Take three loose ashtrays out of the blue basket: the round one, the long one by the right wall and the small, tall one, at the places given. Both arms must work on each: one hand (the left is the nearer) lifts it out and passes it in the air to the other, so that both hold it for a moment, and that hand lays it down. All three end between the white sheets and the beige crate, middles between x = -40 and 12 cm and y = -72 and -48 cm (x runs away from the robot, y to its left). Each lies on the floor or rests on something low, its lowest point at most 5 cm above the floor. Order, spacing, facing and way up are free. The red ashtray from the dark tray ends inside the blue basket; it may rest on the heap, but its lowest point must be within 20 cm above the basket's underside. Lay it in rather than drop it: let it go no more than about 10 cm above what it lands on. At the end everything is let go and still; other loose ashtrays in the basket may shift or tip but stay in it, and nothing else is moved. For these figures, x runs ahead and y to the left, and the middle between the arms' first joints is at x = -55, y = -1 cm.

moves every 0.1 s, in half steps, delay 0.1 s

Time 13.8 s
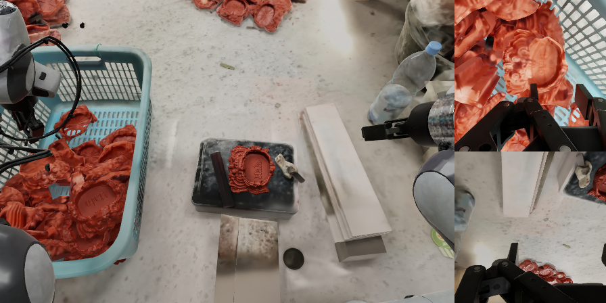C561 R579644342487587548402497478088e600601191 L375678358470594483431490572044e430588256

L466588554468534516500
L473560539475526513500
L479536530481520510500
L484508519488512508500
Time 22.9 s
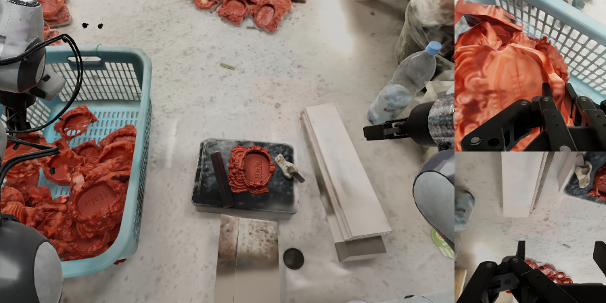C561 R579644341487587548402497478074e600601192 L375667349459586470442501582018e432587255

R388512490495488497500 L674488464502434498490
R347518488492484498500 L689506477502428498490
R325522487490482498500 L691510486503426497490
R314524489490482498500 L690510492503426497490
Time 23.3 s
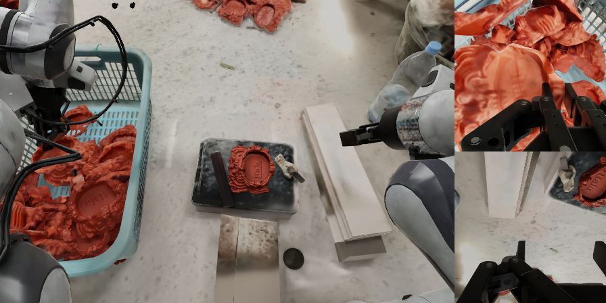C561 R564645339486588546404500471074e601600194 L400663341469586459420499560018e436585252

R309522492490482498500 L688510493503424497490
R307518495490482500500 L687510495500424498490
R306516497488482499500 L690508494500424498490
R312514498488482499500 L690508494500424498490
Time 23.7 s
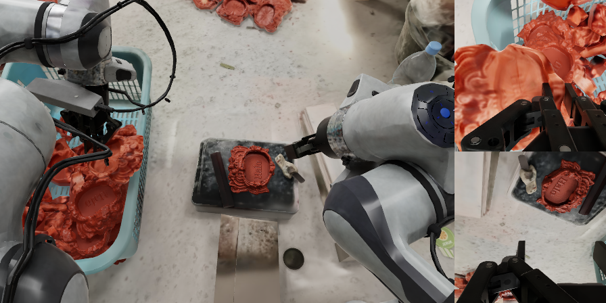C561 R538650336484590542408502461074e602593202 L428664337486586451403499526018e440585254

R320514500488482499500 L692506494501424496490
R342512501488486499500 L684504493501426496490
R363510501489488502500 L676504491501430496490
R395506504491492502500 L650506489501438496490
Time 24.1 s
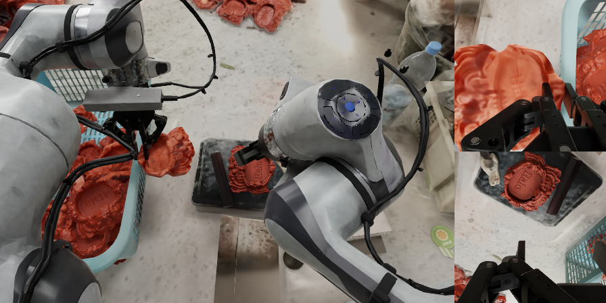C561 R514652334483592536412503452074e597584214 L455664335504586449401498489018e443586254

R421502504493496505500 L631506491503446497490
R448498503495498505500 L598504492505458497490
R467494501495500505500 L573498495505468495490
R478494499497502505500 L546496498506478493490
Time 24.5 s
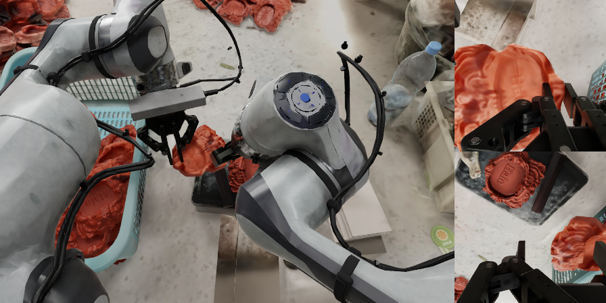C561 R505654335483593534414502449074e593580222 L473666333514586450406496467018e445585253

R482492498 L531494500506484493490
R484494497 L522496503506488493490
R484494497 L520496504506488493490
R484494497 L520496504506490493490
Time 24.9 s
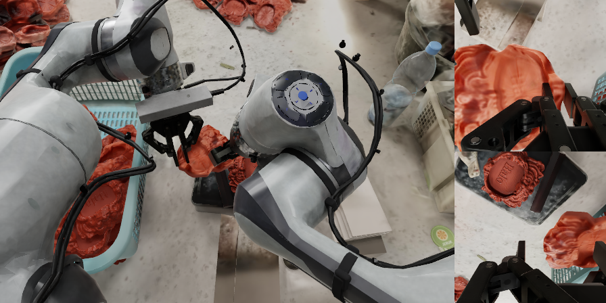C561 R504654335483593533414502449074e592580222 L475666333515586451407496464018e445585252

R484494497 L520496504506490493490
R484494497 L520496504506490493490
R484494497 L520496504506490493490
R488498497 L520496504506490493490
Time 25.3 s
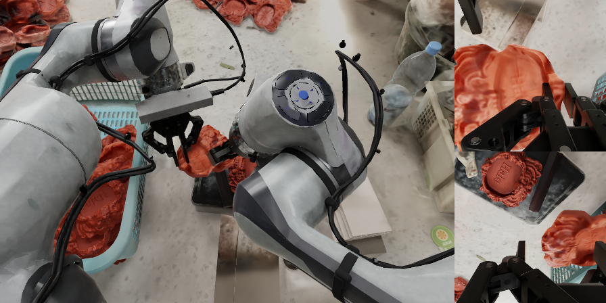C561 R503653335482593533414501449074e592580222 L475666333516586451407496463018e445585251

R492500500 L520496504506490493490
R496502501 L520496504506490493490
L516496503505492495490
L508496500503496497490
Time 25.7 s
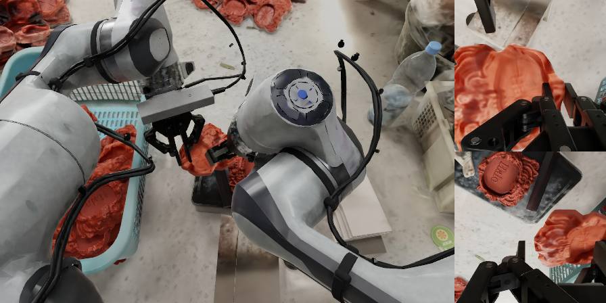C561 R503653334481593533414500450074e592580223 L477665333518586453408498461018e445584251

L504498499
hold
L503502503
L503502505
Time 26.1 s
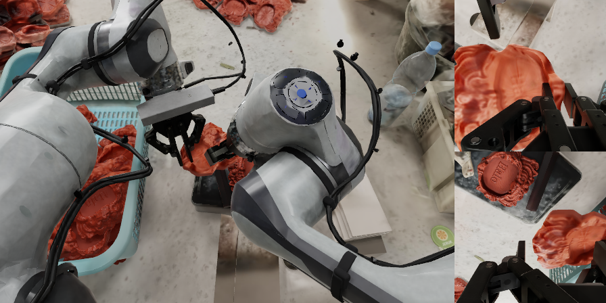C561 R502653335481593533413500450074e592580223 L477665333520586454408499460018e445584249

L501502504
L501502504
L501502504
L501502504
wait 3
R496508509500496500500
R492516519502494500500
R485530534502490500500
R481542543502488500500
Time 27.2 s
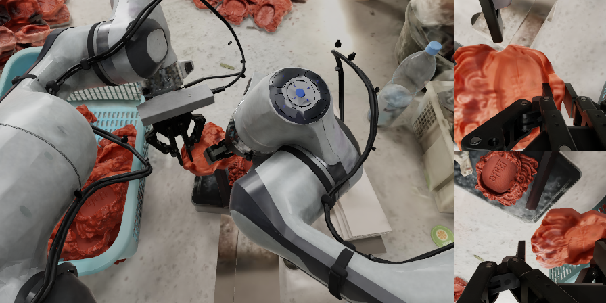C561 R501653336480592533414499450074e591579225 L477665333520586454409500459018e445584249

R482548543502488498500
R485550540500490498500
R493544533501492496500
R498536528503494497500
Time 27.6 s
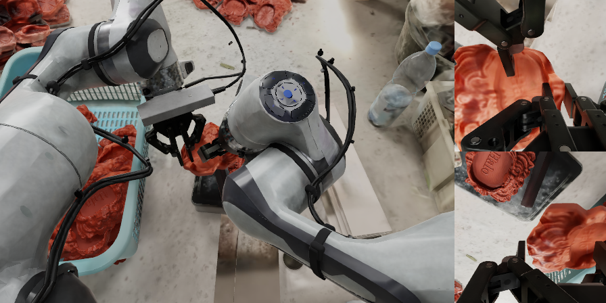C561 R497660340478592532415498448074e588577231 L477665333520586454409500459018e445584249

R503528523503494497500
R506522522505494495500
R509516516505494495500
R511510515505494495500
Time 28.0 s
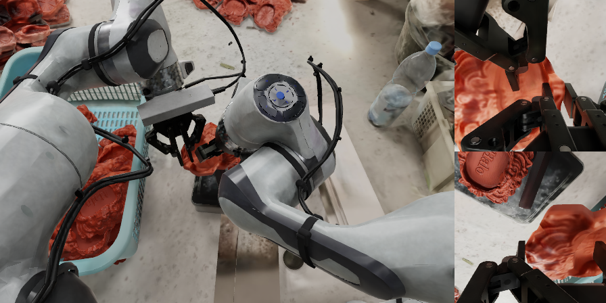C561 R496665342477592531415497448074e586576235 L477665333520586454409499459018e445584250

R514504511505494495500
R514502511506494493500
R514502509506494493500
R514502509506494493500
R514502511506494493500
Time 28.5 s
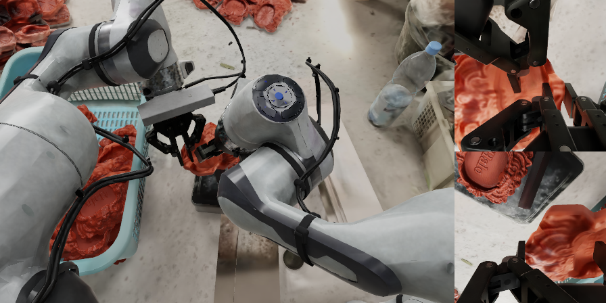C561 R495665342477592531415496448074e586576236 L477665333520586454409499459018e445584250

R516502512506494493500
R516502512506494493500
R516502512506494493500
R514502511506494493500
R514502511506494493500
R514502509505494495500
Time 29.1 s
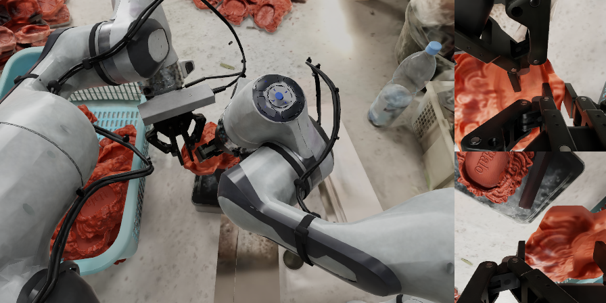C561 R496665343477592531415497447074e586576236 L477665333520586454409499459018e445584250

R512500509505496495500
R513500507505496495500
R511500506505496495500
R511500506505496495500
R511500506505496495500
R513500507505496495500
R513500507505496495500
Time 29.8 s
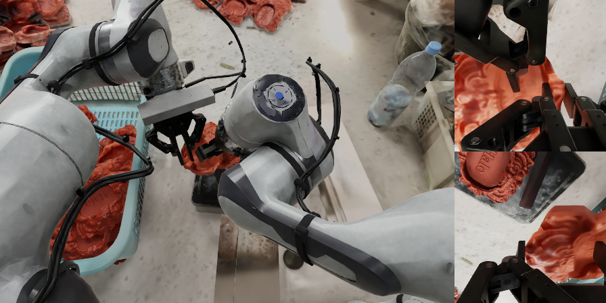C561 R496665343477592531415497447074e585576236 L477665333520586454409499459018e445584250

R511500506503496497500
R509500504
R509500504
R509500504
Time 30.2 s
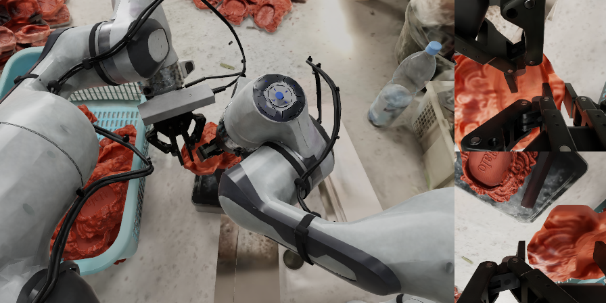C561 R496665343478592532416498446074e585576236 L477665333520586454409500460018e445584250

R509500504
R507500504
R506500501
R504500501
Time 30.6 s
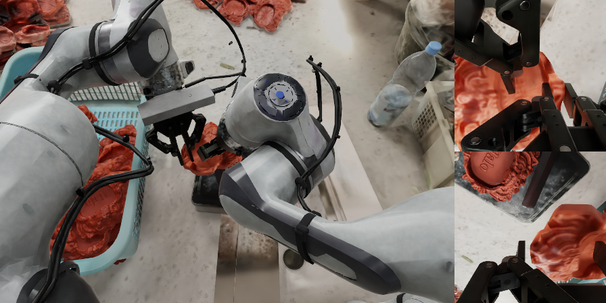C561 R497665344478592532416499445074e585576236 L477665333520586454409499460018e445584250

R504500499
hold
R504500499502500498460
R504500499502500498460
R504500499502500498460
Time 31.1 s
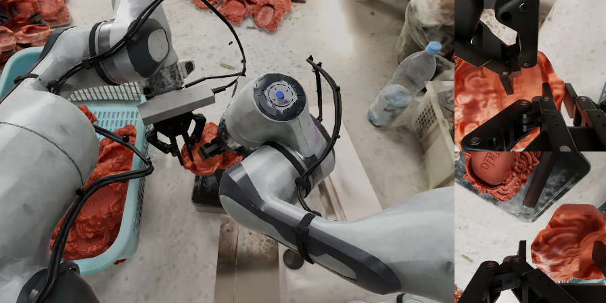C561 R497665344478592532417499445063e585576236 L477665333520586454409499460018e445584250

R502502498500500500460
R502502498500500500460
R502502498500500500460
R502502498500500500460
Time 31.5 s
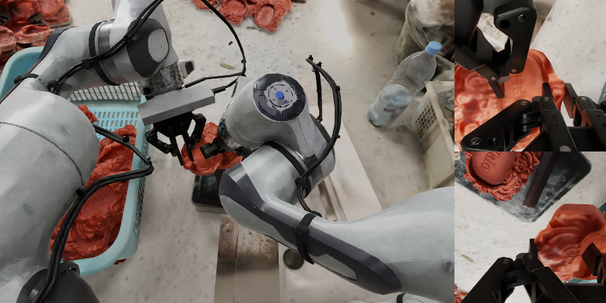C561 R497665344478592532417500445052e585576236 L477665333520586454409499460018e445584250

hold
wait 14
L500498500500500500530
L500498500500500500530
L500498500500500500530
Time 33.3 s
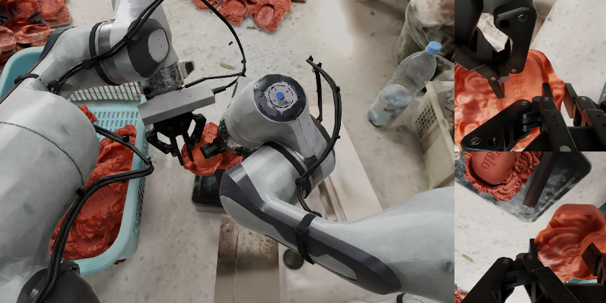C561 R497666344478592532417500445051e585576236 L477665333520586454408499460023e445584250

R498494500502500500460 L500500498500500500520
R491484504503500503460 L498502498500498500507
R489480504503500503460 L498504498
R491480502 L499504496
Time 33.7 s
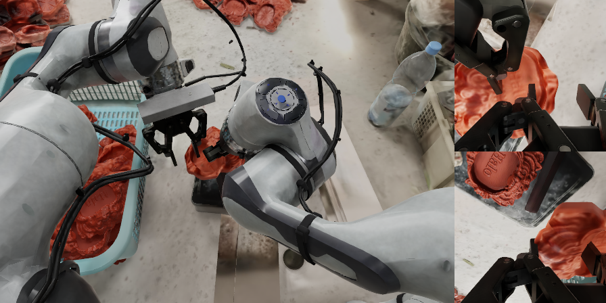C561 R498668343479593531416500445051e585576236 L477665334520586454408500460048e445584250

R491482502 L499504496
R491482502 L501504496
R491482502 L501504496
R491482502 L501504496
R491482502 L501504496
R491482502 L499504496
R492484500 L499504496
R502500502 L497492503
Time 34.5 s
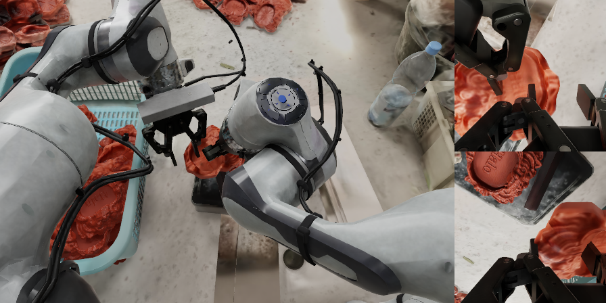C561 R498667344478592532417500445051e586576236 L477665334520586454409500460048e445584250

R509516504 L494478511
R527526508500504500490 L486462517
R542534513500508500490 L480452524
R578528525500520500490 L460462522505514495500
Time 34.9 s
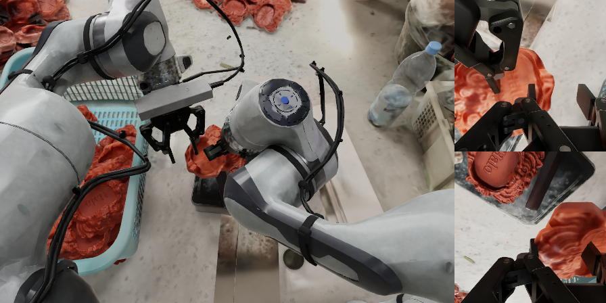C561 R499668344478592533416500446051e586576235 L476661334520586454409500459048e445584250

R611520534500530500490 L441476516508528491500
R652512547500542500490 L407498505514550485500
R677504550502552500490 L375512491518566481500
R689502551502558500490 L353518479523576480500
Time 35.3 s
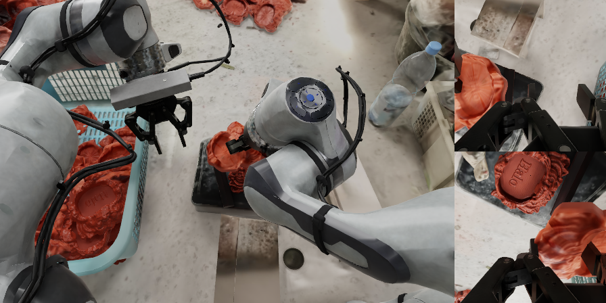C561 R514672350482592534410499456051e587576234 L468657337521587455404509474048e443584250

R692504548502560500490 L346518467525578479500
R693506546502560500490 L346518463527580477500
R691506545500560500490 L349518461529582478500
R688506547500562500490 L349520461531582478500
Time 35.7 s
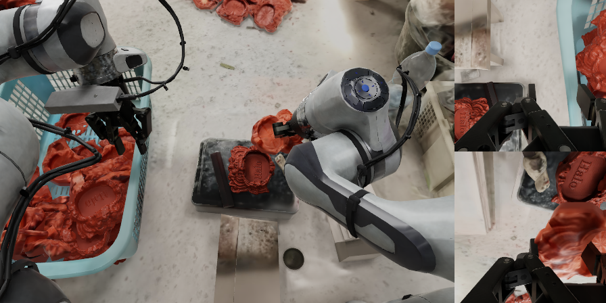C561 R543673358492592538402499482051e586578229 L446659334517589458404525514048e438582246

R688506551500562500490 L351522462531582478500
R685508552500562500490 L353522462529582478500
R685510554500560500490 L352522464529582478500
R682514560500560502490 L352522466529584478500
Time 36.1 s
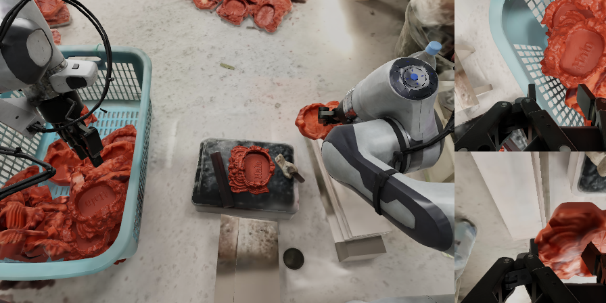C561 R572673365504592539401499511051e583578229 L424661330515592464423534554048e434579239

R678518567500560502490 L351522468531584478500
R666530573497560503490 L351522468529584480500
R656540574497560503490 L353520468529584480500
R636560572497556503490 L355520469529584480500
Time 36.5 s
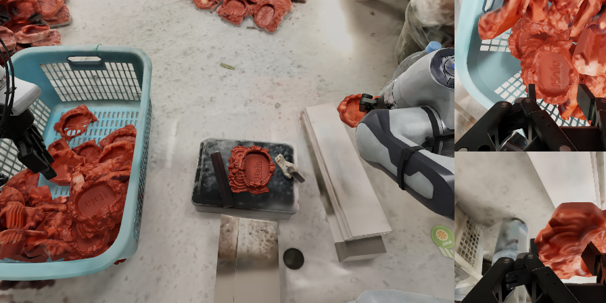C561 R598674371515592537408499539051e581576236 L401663326517594472458533585048e430578234

R620574569497552503490 L359522472529584480500
R595598561497536503490 L374526475529582480500
R578616556499524504490 L389534482527580479500
R551640548499512504490 L410560491519560486500
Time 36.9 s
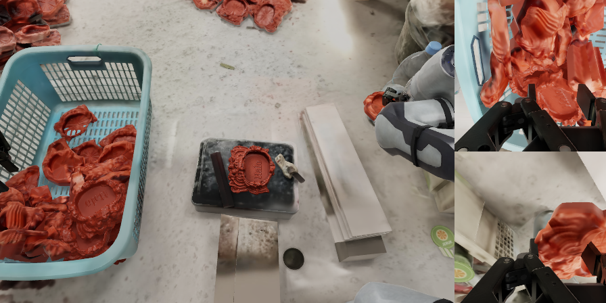C561 R617683377522592533418499558051e584575252 L380665320520596478501522598048e427578233

R534658540499508504490 L425582496512540490500
R517672534499506504490 L454600502507522497500
R505678532499506506490 L481608504502512500500
R502662531499508506490 L497590505502506502500
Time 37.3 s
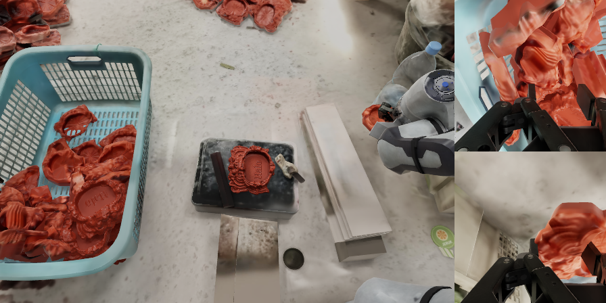C561 R622704380524592532419500559051e591577269 L369674317521596480523515596048e424579236

R504646529499508506490 L505570505
R503616531499506504490 L505542507
R502592529501506504490 L504522509
R500576527 L504512511
